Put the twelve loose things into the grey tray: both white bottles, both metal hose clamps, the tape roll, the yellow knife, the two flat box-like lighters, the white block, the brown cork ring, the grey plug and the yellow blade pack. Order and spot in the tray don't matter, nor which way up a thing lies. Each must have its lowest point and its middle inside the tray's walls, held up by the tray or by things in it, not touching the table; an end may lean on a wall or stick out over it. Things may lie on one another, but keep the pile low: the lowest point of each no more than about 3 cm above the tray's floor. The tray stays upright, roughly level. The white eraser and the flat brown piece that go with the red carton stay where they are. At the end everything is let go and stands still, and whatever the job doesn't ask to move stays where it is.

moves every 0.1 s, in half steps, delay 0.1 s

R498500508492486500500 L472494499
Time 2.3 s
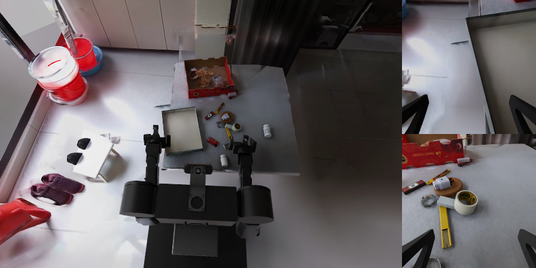C563 R565795402504536593600501496099e571793281 L446797406501562578600502497099e434794296

R497502516486472499500 L438490499
R513490529488470493500 L410484500500496506500
R511492532488470493500 L402482500500496506500
R505500528486470493500 L414484500
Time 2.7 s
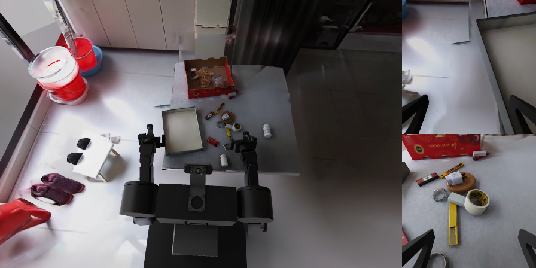C563 R562794404485544589599502515100e580791287 L438795406503562578600500496099e429793295

R503506524484470493500 L414486500498496506500
R505504526484470491500 L412490498498496506500
R505504528484470491500 L414490500
R507504528486470491500 L410490498
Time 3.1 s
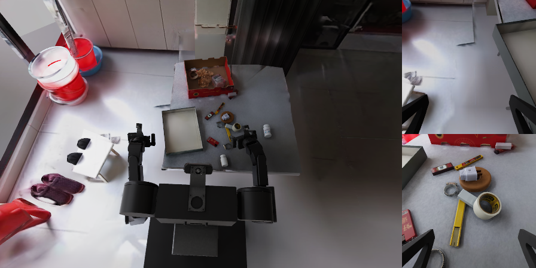C563 R561794408467555577592502538100e592785297 L425792406503561579600500496099e419790294

R509508528485470489500 L410490498
R509510526485470487500 L410490498
R509508526485474489500 L416492498
R511508518490486492500 L440496497
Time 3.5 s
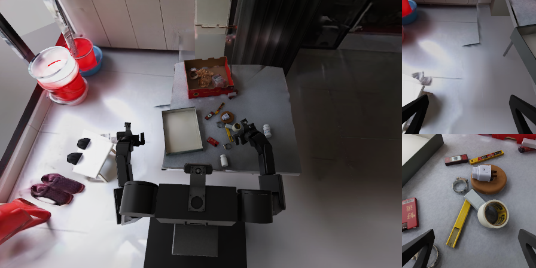C563 R560794413454564562581500559100e601778309 L411789406503561579600501496099e410786294

R509508518490482490494 L466500498
R503510516487472489494 L486504499
R511502532489472486500 L488504499
R513500531487472487500 L490502498
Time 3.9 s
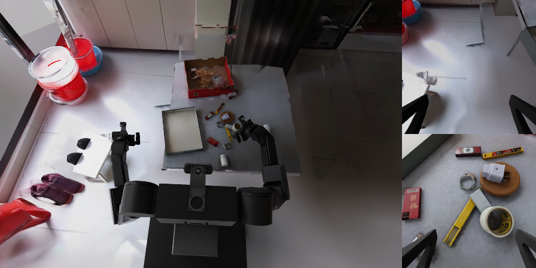C563 R558794416448571548568500573093e605771320 L406789406502562579600502497099e407785294

R513510525485472485500 L490502498
R511512526487474485500 L490502498
R511508526489476484500 L490502498
R509506522491480488500 L492500498
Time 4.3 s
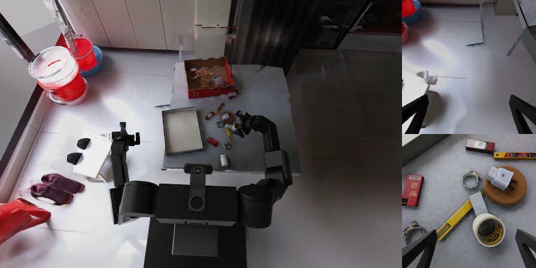C563 R559794420448579531550499587093e606761334 L406789406501562578600502497099e407784294

R507506518492484490500 L494500498
R501510514492484490500
R495508514494482490500
R497504518496480490500
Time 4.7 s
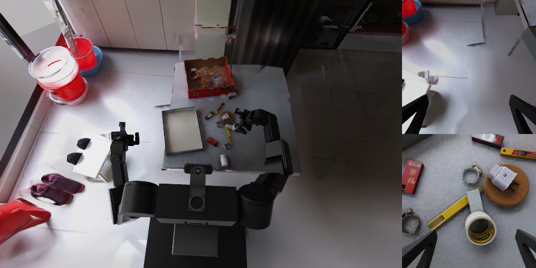C563 R560794423451584520536499593093e605754343 L405789406501562578600502497099e407784294

R499504514496488494500
R500504508
R502508498
R502510496
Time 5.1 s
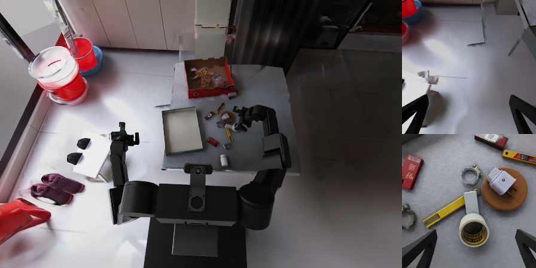C563 R560793426452586516530499595093e602750349 L405789406501562578600502497099e407784294

R502508496
R500508496
R500506498
hold
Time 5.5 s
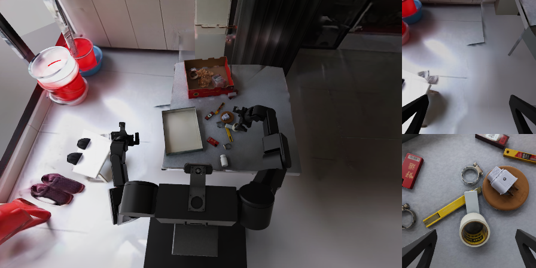C563 R560794425452587516530499596093e602750349 L405789406501562578600502497099e407784294

hold
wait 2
R496524492
R489550486
R489566486
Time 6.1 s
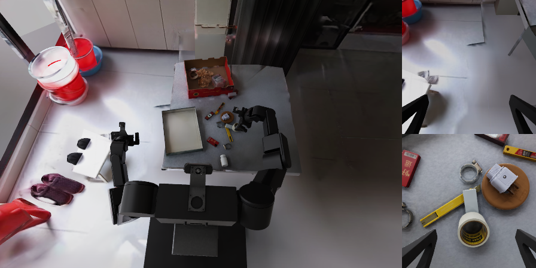C563 R560797425454587516529498596093e602750349 L405789406501562578600502497099e407784294

R494568490
R500546500
R504532502e502490506
R504518500e504488506
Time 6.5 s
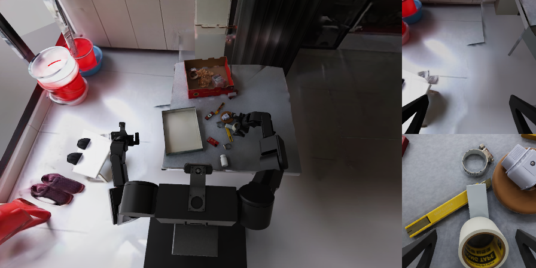C563 R558808424452586516529499596093e600753349 L405789406501562578600502497099e407784294

R512510495
R512498503
R512500503
R512500503
